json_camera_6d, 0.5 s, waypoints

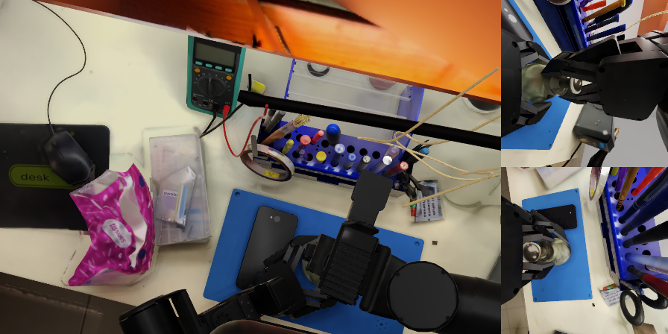R 125 148 968, 1 15 99, 93 37 -7, 44. L 129 155 1011, 85 -37 37, 44 89 -14, 77. Camera 1051, 0 -15 -99
{"right": {"position": [0.125, 0.148, 0.968], "rotation": [0.378, -0.916, 0.133, 0.926, 0.373, -0.068], "gripper": 0.044}, "left": {"position": [0.129, 0.155, 1.011], "rotation": [0.278, -0.281, -0.919, 0.442, 0.887, -0.137], "gripper": 0.077}}

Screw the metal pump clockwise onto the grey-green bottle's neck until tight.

{"right": {"position": [0.123, 0.152, 0.969], "rotation": [0.943, -0.330, 0.050, 0.334, 0.931, -0.149], "gripper": 0.033}, "left": {"position": [0.128, 0.156, 1.011], "rotation": [0.277, -0.282, -0.919, 0.442, 0.886, -0.138], "gripper": 0.036}}
